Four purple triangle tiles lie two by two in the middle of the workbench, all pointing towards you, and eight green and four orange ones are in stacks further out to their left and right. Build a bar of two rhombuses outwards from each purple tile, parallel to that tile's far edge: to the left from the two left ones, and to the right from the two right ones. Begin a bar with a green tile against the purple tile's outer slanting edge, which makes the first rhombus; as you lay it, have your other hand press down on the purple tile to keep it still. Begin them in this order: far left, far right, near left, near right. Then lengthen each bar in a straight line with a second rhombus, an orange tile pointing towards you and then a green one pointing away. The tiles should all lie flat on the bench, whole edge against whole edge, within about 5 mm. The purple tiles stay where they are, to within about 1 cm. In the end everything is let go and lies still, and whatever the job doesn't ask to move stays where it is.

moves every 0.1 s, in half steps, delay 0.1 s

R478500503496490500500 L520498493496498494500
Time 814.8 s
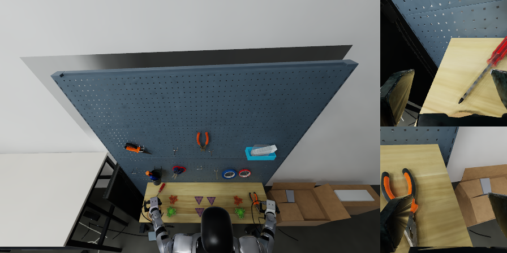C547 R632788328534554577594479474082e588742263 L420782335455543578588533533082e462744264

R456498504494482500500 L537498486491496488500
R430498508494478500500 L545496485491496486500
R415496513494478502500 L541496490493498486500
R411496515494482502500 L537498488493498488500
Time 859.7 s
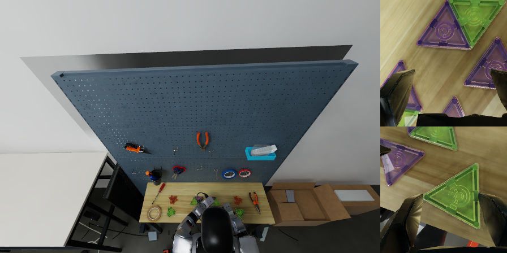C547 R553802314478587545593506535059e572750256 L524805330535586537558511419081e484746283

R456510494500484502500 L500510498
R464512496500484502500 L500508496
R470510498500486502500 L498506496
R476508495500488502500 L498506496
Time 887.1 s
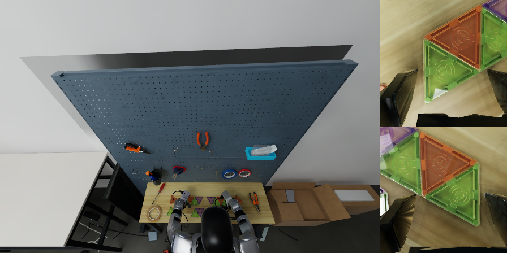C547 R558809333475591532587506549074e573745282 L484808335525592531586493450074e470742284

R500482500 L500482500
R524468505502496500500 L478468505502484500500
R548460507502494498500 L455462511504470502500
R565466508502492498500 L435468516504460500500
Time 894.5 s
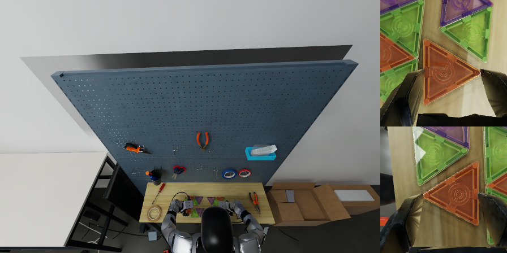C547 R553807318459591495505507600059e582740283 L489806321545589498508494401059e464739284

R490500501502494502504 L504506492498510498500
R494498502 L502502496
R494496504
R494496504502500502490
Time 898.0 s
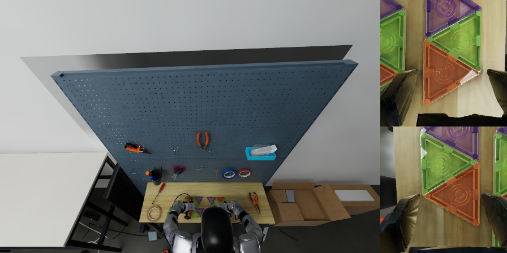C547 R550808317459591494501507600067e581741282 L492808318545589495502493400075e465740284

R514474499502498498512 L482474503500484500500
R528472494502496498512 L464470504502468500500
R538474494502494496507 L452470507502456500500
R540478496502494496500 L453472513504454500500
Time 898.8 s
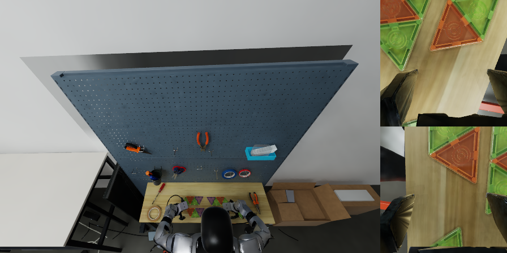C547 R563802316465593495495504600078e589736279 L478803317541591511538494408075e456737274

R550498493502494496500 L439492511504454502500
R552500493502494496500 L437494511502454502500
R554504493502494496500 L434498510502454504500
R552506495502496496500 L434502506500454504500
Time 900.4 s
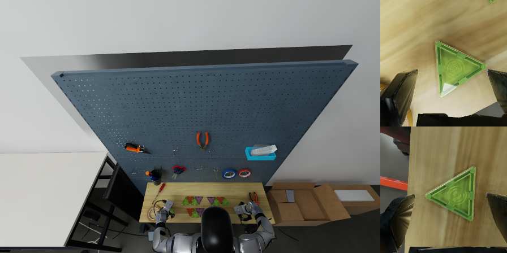C547 R583805314473596495486501599078e592733279 L453805319519592535588499453075e455738268

L494500500
L494500500
L494500498
L496498498
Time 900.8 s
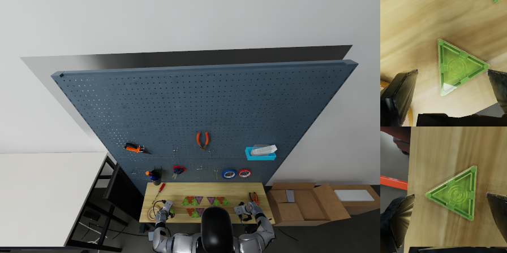C547 R584805314473596495485501599078e592733279 L453805319518592535589499455075e455738268

L496498500
hold
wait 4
R504510502500502500500 L518512495498496500500
R506520502500504500500 L536522492498492500500
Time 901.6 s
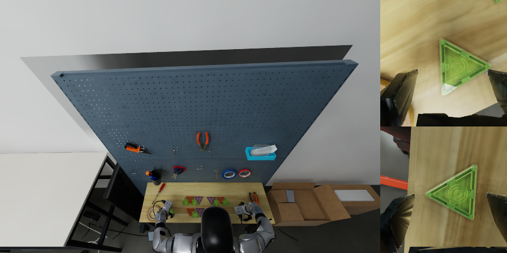C547 R584806314473596495485501599078e592733280 L453805319518592535590500456075e456738267

R504524500 L532524494500494500500
R500522494 L516520497
R500514494 L504512500
R498508496 L504508500
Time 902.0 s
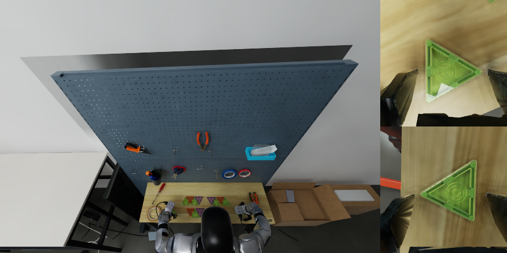C547 R585809315473596497488500599078e589734282 L457808318517592536591499459075e458740267

R496506496498498500491 L506504502500502500495
R494504498498498500491 L506502502500502500495
R494504496498498500495 L506502502
R494502496 L506502500
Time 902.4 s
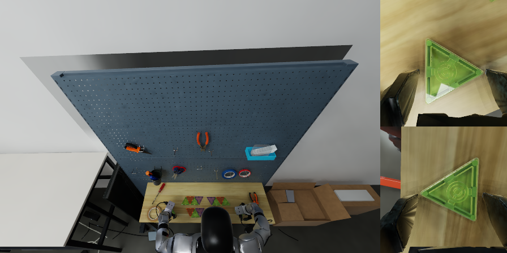C547 R585809315473596496488500599070e588735282 L457809318517592536591499460071e458740267

R496502498
R498502498
R502502498500500500482 L502500502500500500482
R500500500500500500482 L502500502500500500482
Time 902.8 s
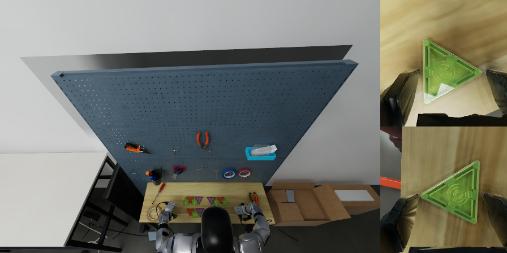C547 R585809314473596496487501599066e588735282 L457809318517592536591499459067e458741267

R498500500500500500491 L500500500500500500490
R500500500500500500494 L500500500500500500494
R500500500500500500494 L500500500500500500494
R500500498500500500493 L500500500500500500494
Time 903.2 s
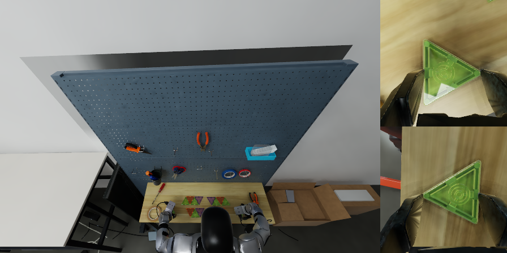C547 R585809314473596496487501599059e588735282 L457809318517592536591499459059e458741267

R502494500 L498494500500500500504
R502488504500500500504 L498486504
R494480502500516500500 L508480502
R482476501500532500490 L516476497500500498500
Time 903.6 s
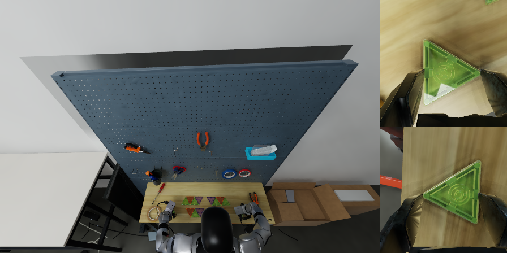C547 R585808314474596495487501599059e589734281 L458808319517592535591499458059e458740267

R466474504500542502490 L526478495500502498500
R460474510500546502504 L530478496
R462480508500546502500 L532482494500502498500
R466482506500546500500 L536486492498502496500
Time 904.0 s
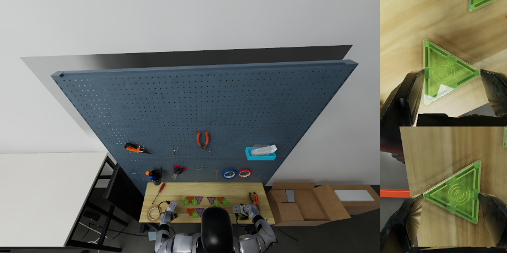C547 R580805313474597500510503600059e592734275 L462805318518592535590499457059e457740264

R466486504500546502500 L538490492
R460490502500546502500 L540494492498502496500
R462492502500546502500 L540498490498504496500
R462494502500544502500 L538498490
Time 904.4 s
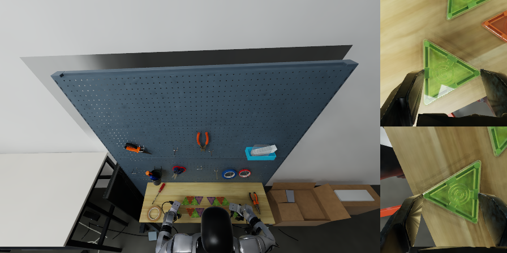C547 R573804313475597505535504593059e591737272 L468803317520592534590497455059e459741263

R466496500500544502500 L539502488498504496500
R466498500498544502500 L539502488
R466500498498546502500 L538506490
R468504498498544500500 L536508490498504498500
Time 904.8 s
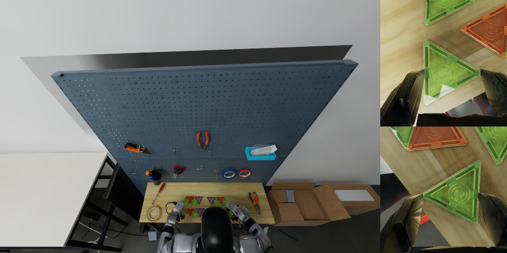C547 R567804313476596511558505581059e587741271 L475803315522592533589496454059e460742262

R482502497500530500500 L524506493
R488502499500524500500 L522506493
R486504501500522500500 L522506497
R478506499500522502500 L522506497500502498500
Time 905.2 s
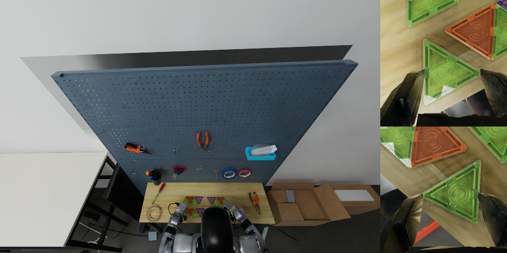C547 R563805313479597515573506568059e582745270 L479804314523592532588494453059e462743261

R486504499500520500500 L518506497
R490506497500522500500 L516508495
R490508497500524502500 L516510495500504498500
R488510499500526502500 L514512495
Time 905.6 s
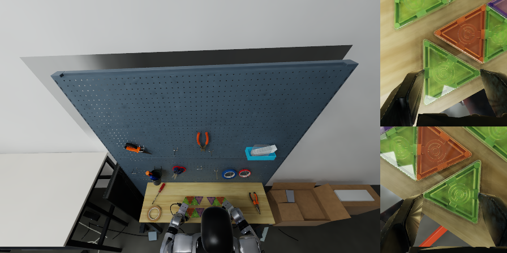C547 R560806313480596517581507558059e577747269 L482805313524592532588493452059e464744261

R494506498500520500500 L512510497
R498504498500510500500 L508504498
L504502500
hold
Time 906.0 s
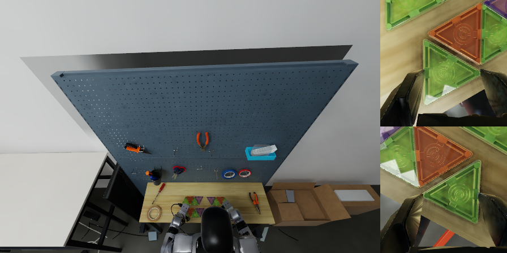C547 R559807313481596519587507550059e574749268 L483807313525592531587493451059e464745261

R496500500
R496500498
hold
R496498500
R496498502
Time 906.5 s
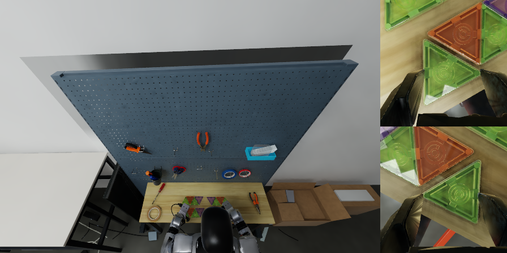C547 R559807312481596519587507549059e574749268 L483807313525592531587493451059e464745261

hold
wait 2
R498506500 L500506502
R498512500 L500514504500498500500
R498512502 L502512506
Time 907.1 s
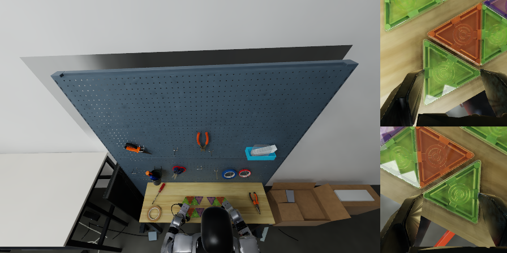C547 R558807313481596520586507550059e573749268 L484807313525592531587493451059e465745262

R496508502 L504508504
R494504506 L506502504
R492500506 L508502504
R496500504 L504500502
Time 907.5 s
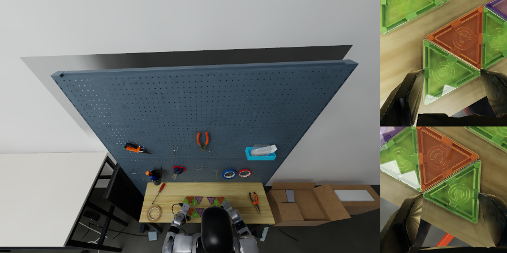C547 R557809313481596520587507550059e572749268 L485808314525591532587493452059e466745263

hold
hold
hold
R500500502498502498506 L500500500500500500506
hold
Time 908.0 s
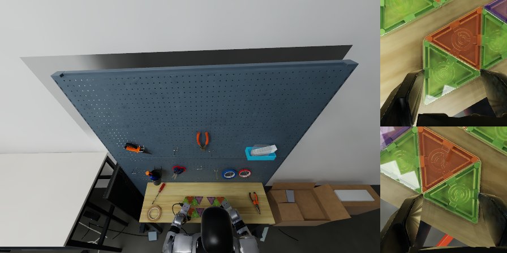C547 R557809313481596520587507550059e572749269 L485809314525592531587493452059e466746263

hold
hold
hold
R502500502500500500516 L500500500500500500517
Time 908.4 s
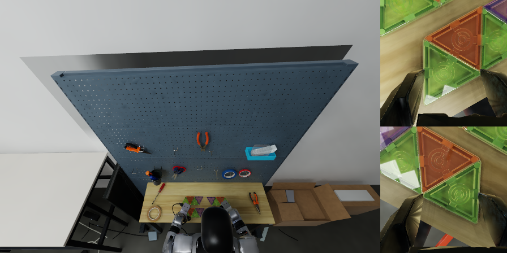C547 R557809313481596519587507549059e572749269 L485809314525592531587493452059e466746263

R500500502500500500516 L500500500500500500517
R500500502500500500510 L500500500500500500510
hold
hold
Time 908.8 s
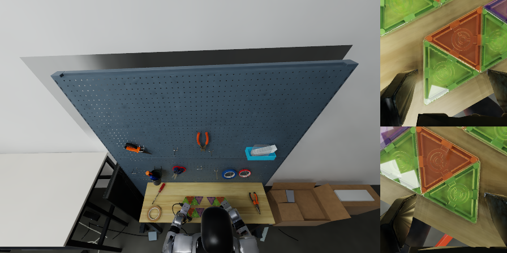C547 R557809313482596519587507549074e572749269 L485809314525592531587493452074e466746263

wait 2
R500490500 L500490500
R500482500 L500482500
R498454502516504505507 L500454502508494498507
R496432502529510510507 L498432502516488497507
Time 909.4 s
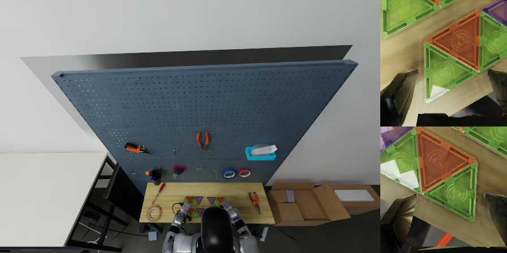C547 R557807313482596520587507549076e572749268 L485806314524591532587494451076e466745262

R494410508539514514500 L504410508524486495500
R495398518543516512500 L507400516528486494500
R489408521543516512500 L513410521528486494500
R485420523543516512500 L515422523526486495500
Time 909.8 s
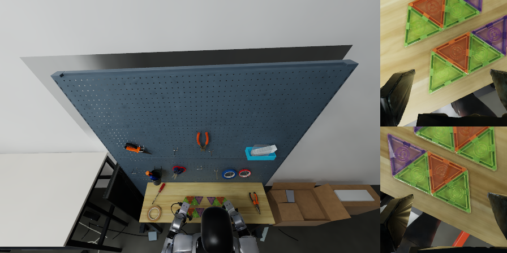C547 R555793314477588541590504543081e573750259 L486792316523586546591498458081e465744256

R493452516528510506500 L511454515516490497500
R499474510516504501500 L502480506506494498500
R500494502
hold
